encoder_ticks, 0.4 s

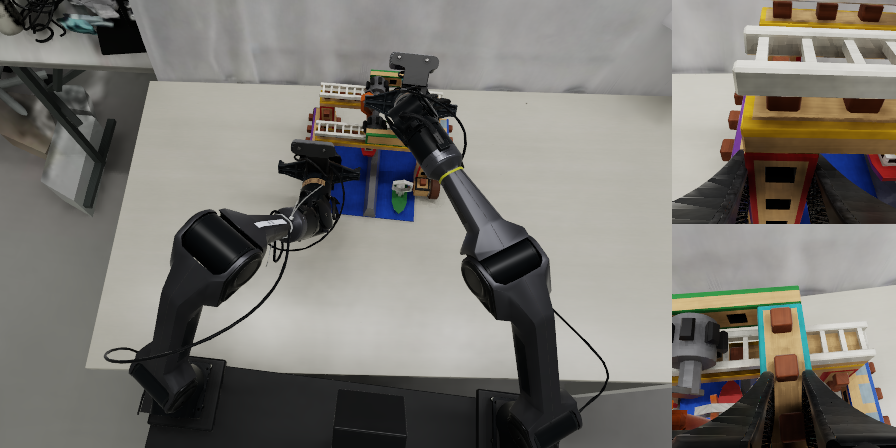R joints 33 133 -128 -31 57 45, 550 -57 221, 70 -7 -71, -5 -100 5, 15. L joints -35 123 -63 -55 -41 31, 489 106 110, 92 2 -40, 2 -100 -1, 31. Camera -38 35 950, 39 3 -92, 11 -99 2
2428,3561,591,1693,2696,2555,15,1652,3445,1331,1427,1587,2400,31

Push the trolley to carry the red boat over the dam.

2468,3583,552,1712,2701,2554,15,1652,3445,1331,1427,1587,2401,0
